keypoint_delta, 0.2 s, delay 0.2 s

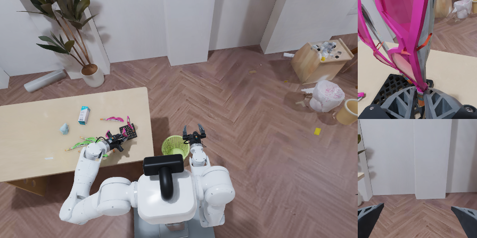R 65 1250 681, -13 13 98, 99 4 12, 85. L -365 1245 607, 55 52 65, 63 25 -73, 10. Camera 1326, -2 86 51, 100 2 0

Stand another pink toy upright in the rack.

L524507519494498508506503494
